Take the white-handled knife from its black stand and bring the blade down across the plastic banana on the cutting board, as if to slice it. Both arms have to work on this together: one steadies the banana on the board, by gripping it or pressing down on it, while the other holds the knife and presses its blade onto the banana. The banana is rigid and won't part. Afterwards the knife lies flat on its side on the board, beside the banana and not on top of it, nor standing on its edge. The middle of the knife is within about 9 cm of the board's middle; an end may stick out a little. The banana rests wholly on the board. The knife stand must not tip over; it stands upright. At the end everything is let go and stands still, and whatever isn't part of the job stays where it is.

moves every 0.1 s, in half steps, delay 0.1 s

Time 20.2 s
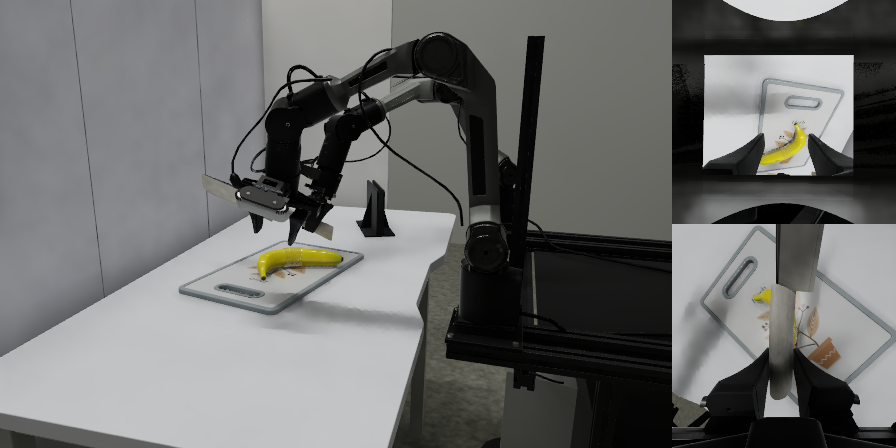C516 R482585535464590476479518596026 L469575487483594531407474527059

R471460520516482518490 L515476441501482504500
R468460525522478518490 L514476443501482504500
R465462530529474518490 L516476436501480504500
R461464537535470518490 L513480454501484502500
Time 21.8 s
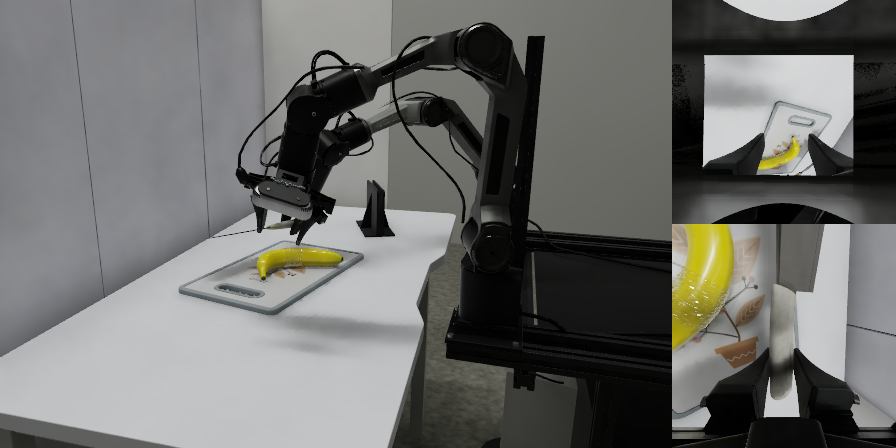C516 R470591557460586530432450554026 L473570471475593527405471510059

R487502511519488509490
R492504500511492507490
R488492495503494510490
R487486492499496511490
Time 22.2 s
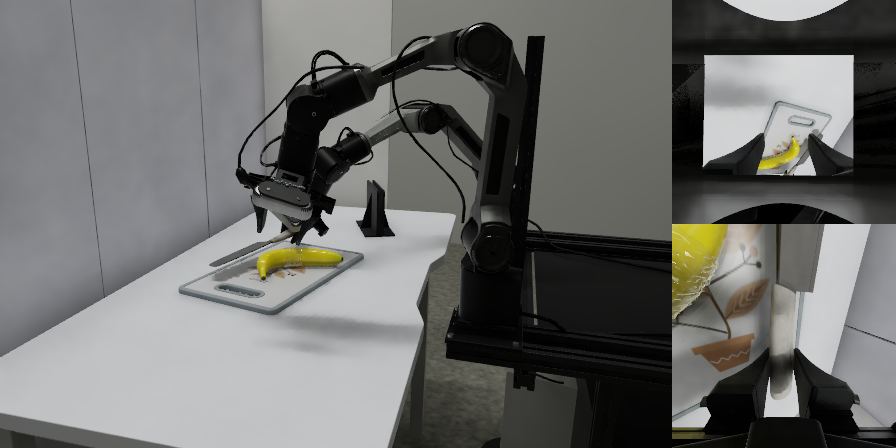C516 R470597560460583539429445543026 L473570471475593527405471510059

R487484492497496511490
R486484490497496511490
R486484490497496511490
R486482490497496509490
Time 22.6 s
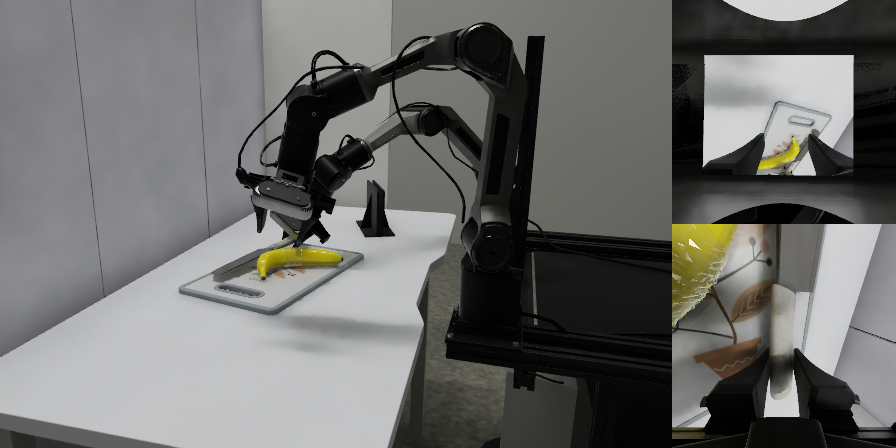C516 R471601560459582540429444543026 L473570471475593527405471510059

R485478492497496509490
R485478492497496509490
R487484492497496509490
R487482492497496509490
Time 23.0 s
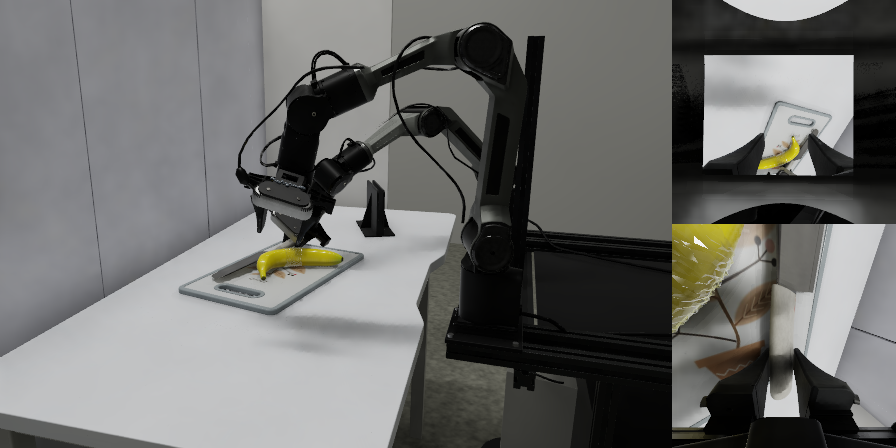C516 R471602559459582540429444543026 L473570471475593527405471510059

R487482492496496508490
R487482492496496508490
R487482492496496508490
R487482492496496508490
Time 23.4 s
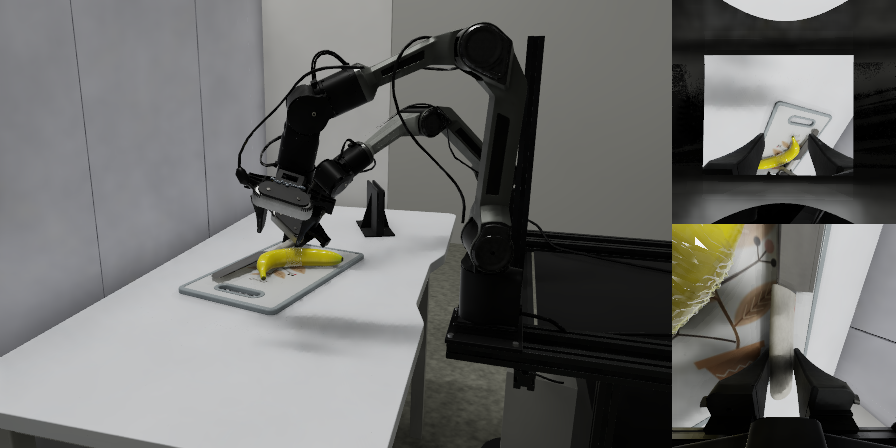C516 R471602559458581540430443543026 L473570471475593527405471510059

R489482491495496506490
R489484493495496506490
R492484496
R495484497
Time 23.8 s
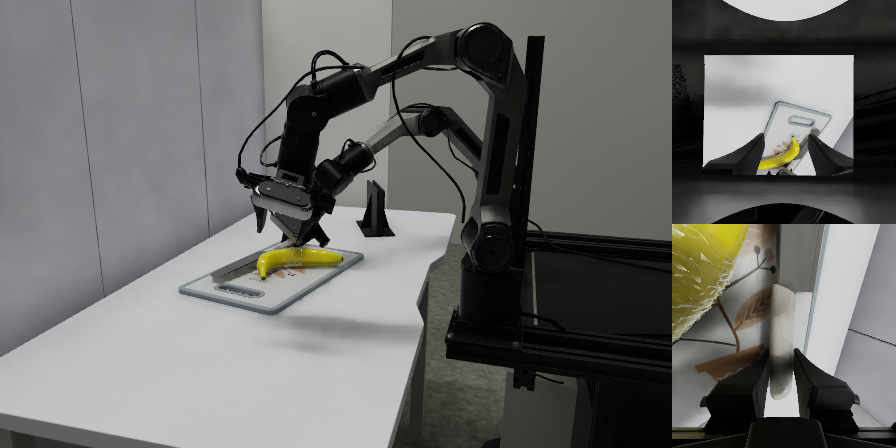C516 R470602558456581538430442542026 L473570471475593527405471510059

R496486499
R496486501
R497486503
R497488503
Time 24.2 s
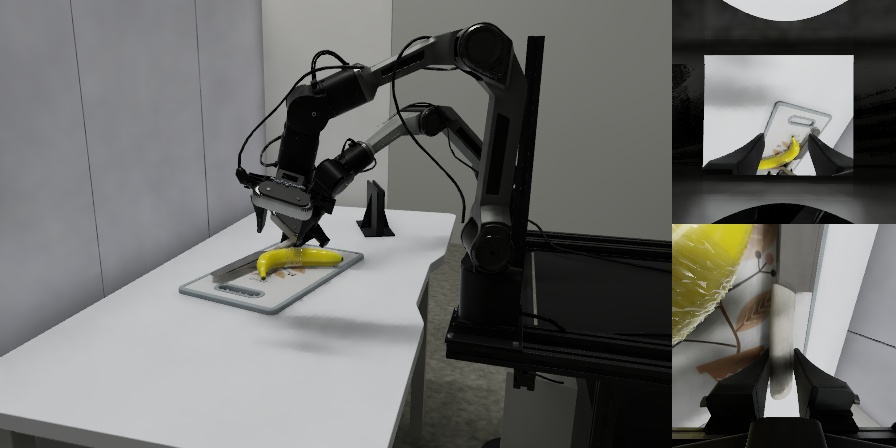C516 R470601558455581537430442542026 L473570471475593527405471510059

R499492503
R499496503
hold
hold
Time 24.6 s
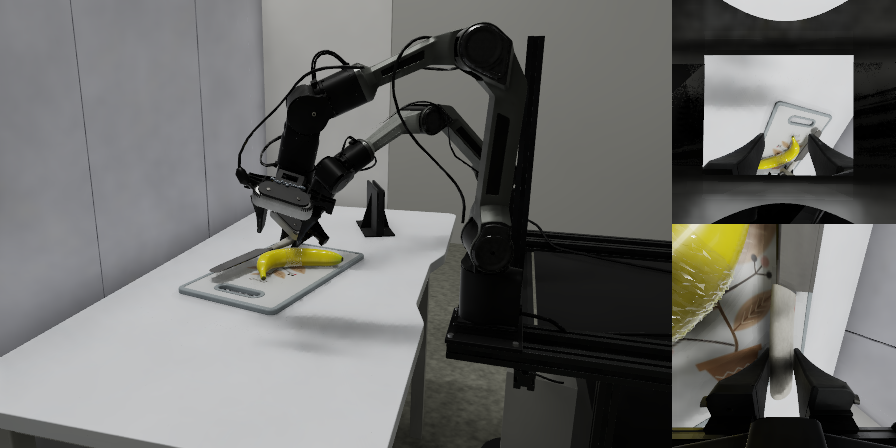C516 R470600558455581537431442542026 L473570471475593527405471510059

R501500502502500499514
R499500503502500499508
hold
hold
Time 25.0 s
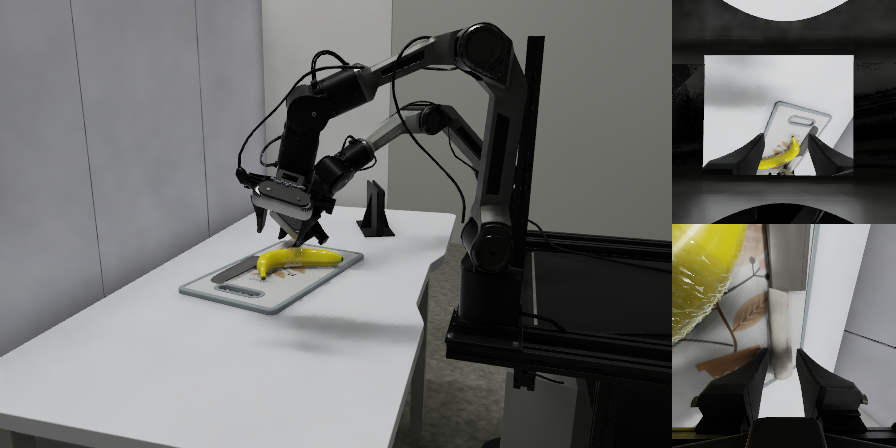C516 R469599558454581537431441543034 L473570471475593527405471510059

R505508503
R505510503
R505510503
R505506503501500497509
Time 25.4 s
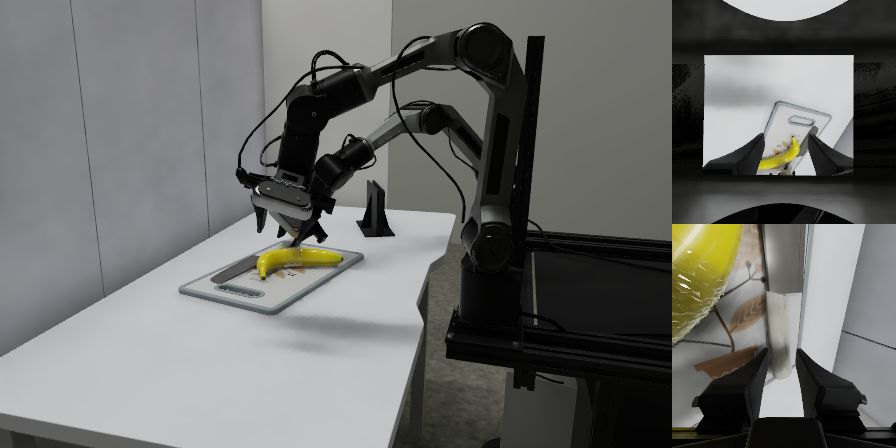C516 R469599558453581537431441543034 L473570471475593527405471510059

R505502503501500497509
R510482499501500497505
R515462495
R523432487
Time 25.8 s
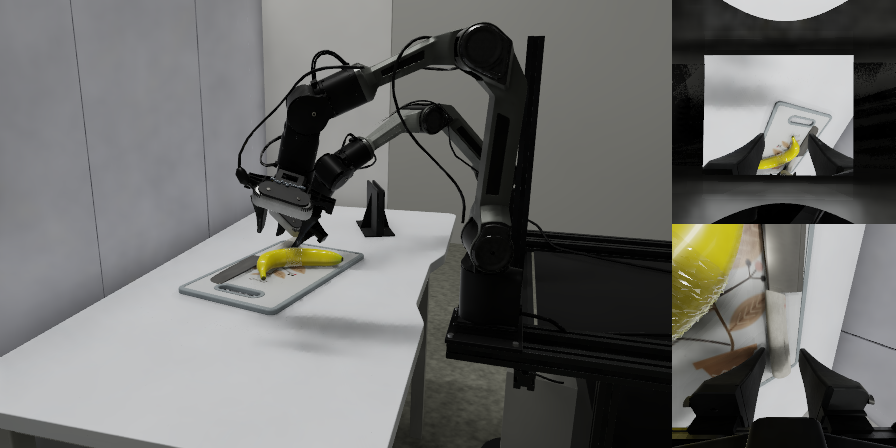C516 R469597558454580537431441542042 L473570471475593527405471510059

R531412478
R535402470
R534398468
R529414472
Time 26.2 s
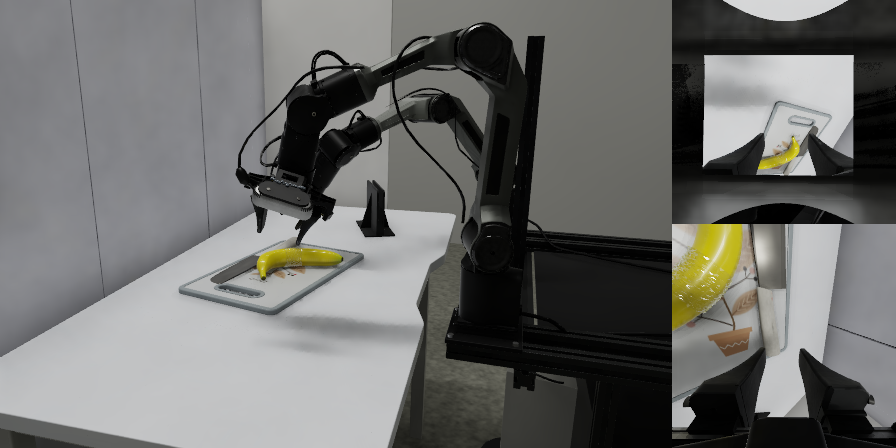C516 R472583556453580538431440541042 L473570471475593527405471510059

R526428475
R520460483
R513484488
R508496491
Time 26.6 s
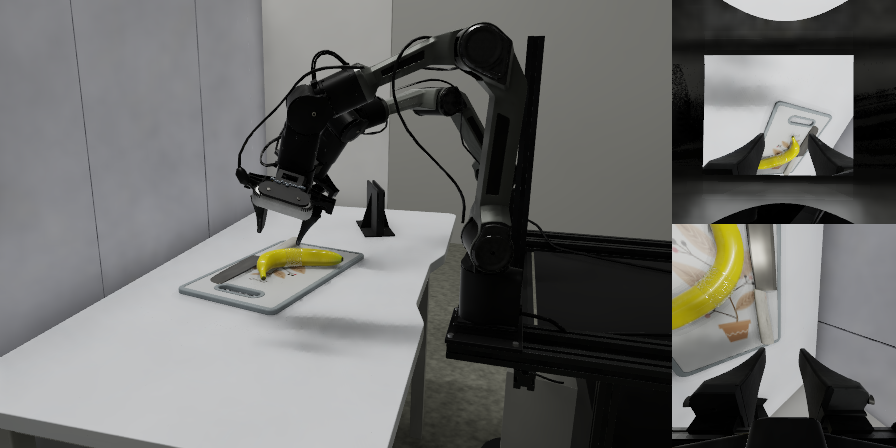C516 R475572553453580538431440541042 L473570471475593527405471510059

R506500492
R506500492
R506500492
R504500492
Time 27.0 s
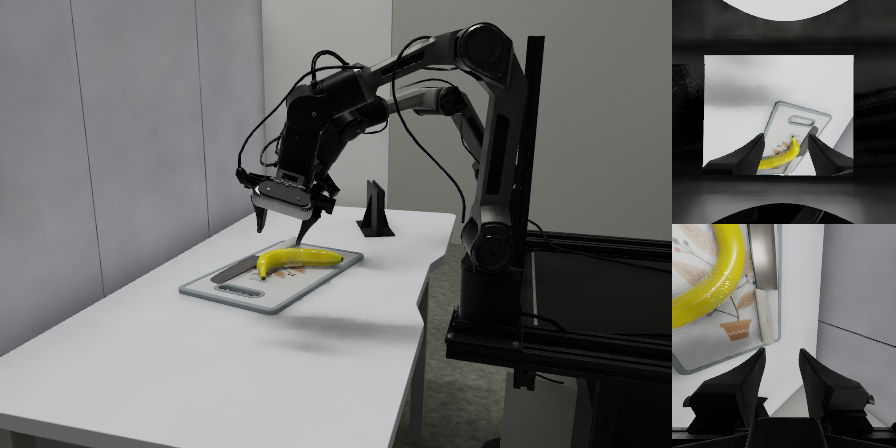C516 R475572553453580538431441541042 L473570471475593527405471510059

R503498495
hold
hold
hold
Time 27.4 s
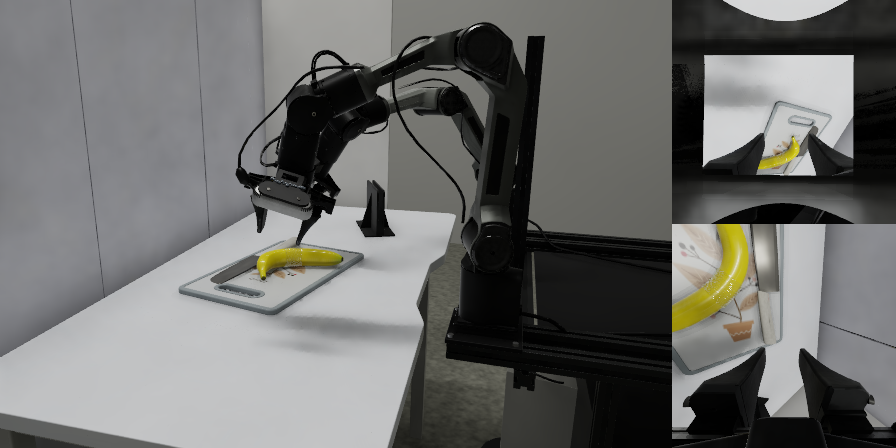C516 R475572552454581537431441542042 L473570471475593527405471510059

hold
hold
hold
hold
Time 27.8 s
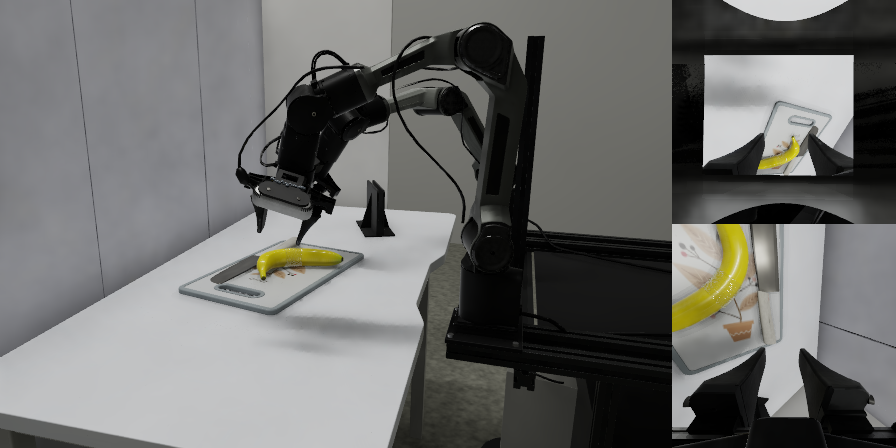C516 R475572552454581537431441542042 L473570471475593527405471510059

hold
hold
hold
hold
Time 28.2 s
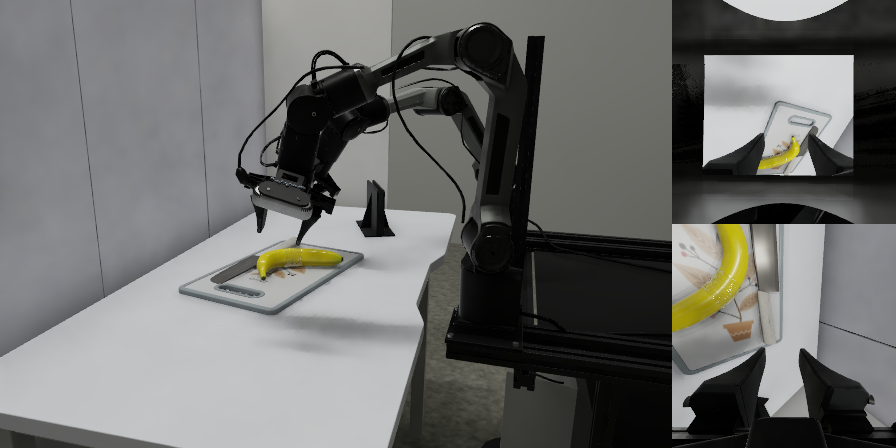C516 R475572552454581537431441542042 L473570471475593527405471510059

hold
hold
hold
hold
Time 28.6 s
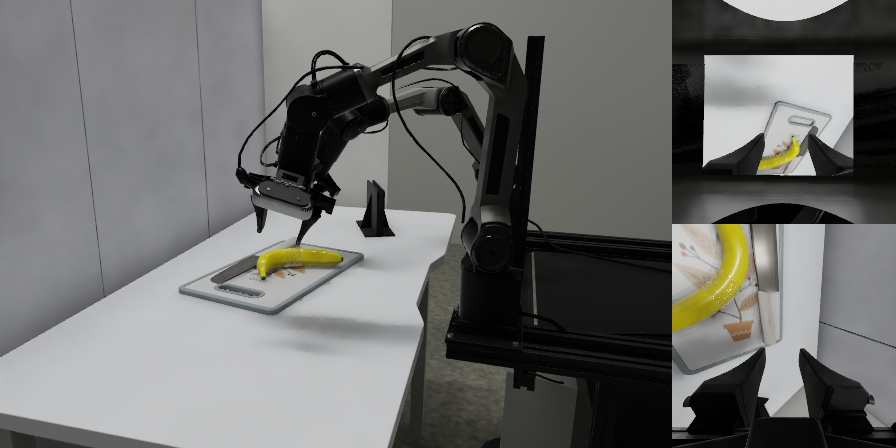C516 R475572552454581537431441542042 L473570471475593527405471510059

done
